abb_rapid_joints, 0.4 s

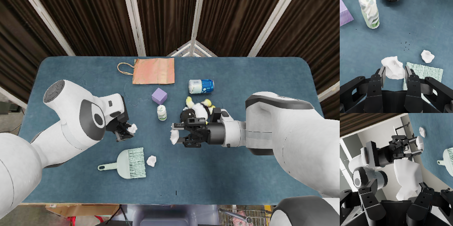R joints 13 17 -18 -141 85 82 -93, 409 -31 212, -5 100 1, -35 -1 -94, 66. L joints -4 1 -3 -146 -39 143 49, 441 147 123, -1 -38 -93, -93 -35 15, 33. Camera 225 -20 849, 38 2 -93, 4 -100 0
T_ROB_R: MoveAbsJ [12.5,17.5,-18.1,-141.3,85.3,82.0,-93.2], vmax, fine, tool0;
T_ROB_R: g_MoveTo 66.4;
T_ROB_L: MoveAbsJ [-3.6,1.5,-3.0,-146.2,-38.9,143.3,48.6], vmax, fine, tool0;
T_ROB_L: g_MoveTo 33.1;

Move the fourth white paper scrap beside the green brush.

T_ROB_R: MoveAbsJ [12.6,17.5,-18.1,-141.2,85.2,82.4,-93.2], vmax, fine, tool0;
T_ROB_R: g_MoveTo 66.7;
T_ROB_L: MoveAbsJ [-8.9,11.4,-0.5,-145.2,1.7,156.1,11.2], vmax, fine, tool0;
T_ROB_L: g_MoveTo 0.1;
